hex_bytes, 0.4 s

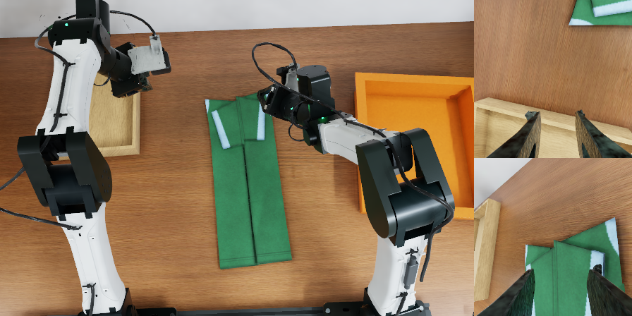R 54 821 480, -55 57 61, 75 65 7, 36. L -220 767 490, 32 92 23, 24 16 -96, 31. Camera 903, -2 93 37, 100 2 0

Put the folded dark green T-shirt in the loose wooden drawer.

88E8426427DC7BF72B9D880E7F880C7DD766988B5E
